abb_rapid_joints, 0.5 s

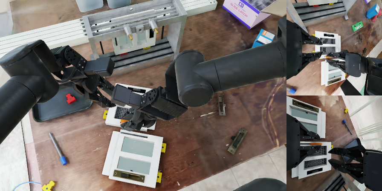R joints -89 -36 110 -107 -95 36 -17, 434 12 48, 25 44 -86, 87 -50 0, 23. L joints -85 22 -104 -58 31 -4 -70, 506 34 83, -25 -43 -87, -87 49 0, 32. Camera 155 50 783, 42 -15 -89, -34 -94 0
T_ROB_R: MoveAbsJ [-89.4,-35.9,110.1,-107.3,-94.7,36.2,-17.0], vmax, fine, tool0;
T_ROB_R: g_MoveTo 22.6;
T_ROB_L: MoveAbsJ [-85.3,22.3,-104.2,-58.4,30.5,-3.6,-69.7], vmax, fine, tool0;
T_ROB_L: g_MoveTo 31.6;

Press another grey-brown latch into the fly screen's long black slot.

T_ROB_R: MoveAbsJ [-92.3,-39.9,109.4,-112.2,-96.8,38.3,-17.7], vmax, fine, tool0;
T_ROB_R: g_MoveTo 23.9;
T_ROB_L: MoveAbsJ [-88.4,31.2,-102.7,-71.6,30.2,0.9,-69.9], vmax, fine, tool0;
T_ROB_L: g_MoveTo 32.4;
